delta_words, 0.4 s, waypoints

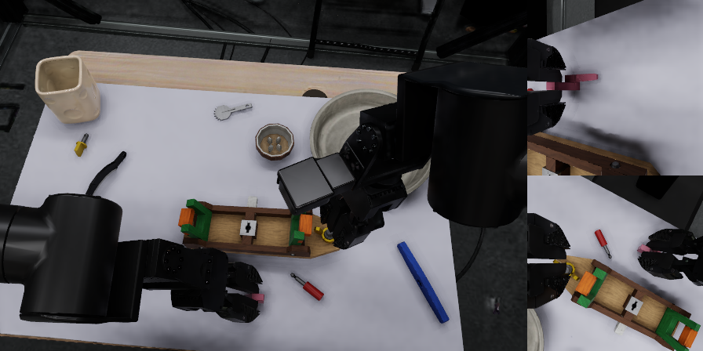R 108 616 187, -15 98 -14, -40 7 91, 5. L -19 705 102, 50 86 -4, 8 0 100, 10. Camera 759, 0 91 41, 100 0 0

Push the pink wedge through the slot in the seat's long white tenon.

R down 3 close 1 L right 1 up 12 away 2 tipaway 0 close 10
